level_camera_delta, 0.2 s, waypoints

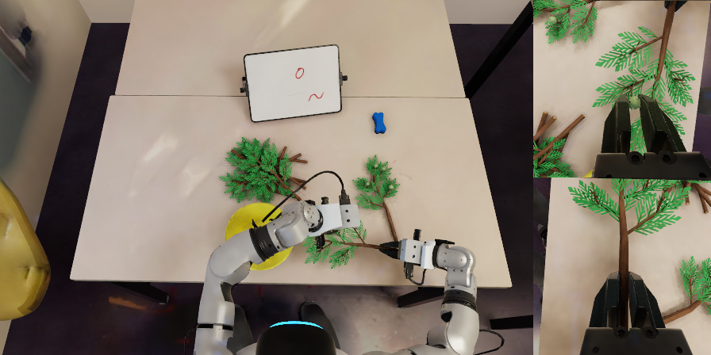R 277 937 215, -78 56 28, 16 -25 95, 9. L 148 877 255, 50 85 15, 9 13 -99, 11. Camera 1008, -1 92 40, 100 1 0

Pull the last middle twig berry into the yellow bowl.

R500500500500500500491 L464498494495495498499
